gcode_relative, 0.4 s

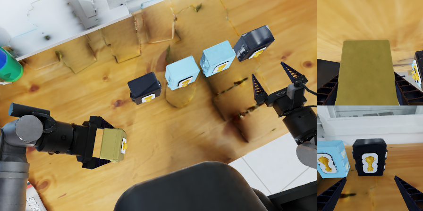R 330 -440 76, 98 9 -17, 9 -100 0, 103. L 258 102 61, -30 -65 -70, 91 -42 0, 89. Camera 167 -16 1016, 17 -6 -98, -31 -95 0

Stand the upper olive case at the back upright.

T1 G91 G1 X0.0 Y0.0 Z0.0 A0.0 B0.0 C0.0 S103.4
T2 G91 G1 X-0.3 Y0.2 Z-0.9 A0.2 B0.2 C0.1 S103.4
